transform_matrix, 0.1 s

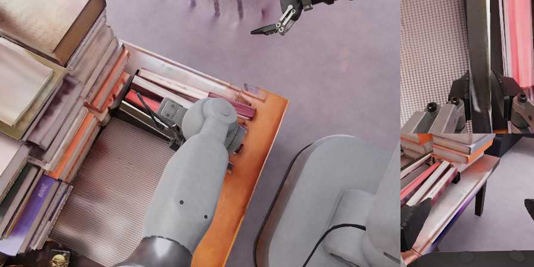R 416 -278 190, 76 52 -40, 57 -82 1, 100. L 440 42 66, 28 0 -96, -2 -100 0, 22. Camera 289 194 965, 11 -20 -97, -88 -48 0
right matrix: 0.324 0.568 0.757 0.416 0.230 -0.823 0.519 -0.278 0.918 0.006 -0.397 0.190; gripper: 0.100
left matrix: 0.961 -0.018 0.275 0.440 -0.018 -1.000 -0.002 0.042 0.275 -0.003 -0.961 0.066; gripper: 0.022

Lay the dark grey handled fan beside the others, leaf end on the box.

right matrix: 0.324 0.567 0.757 0.416 0.229 -0.823 0.519 -0.278 0.918 0.005 -0.397 0.190
left matrix: 0.961 -0.021 0.275 0.442 -0.020 -1.000 -0.005 0.037 0.275 0.000 -0.961 0.064; gripper: 0.000
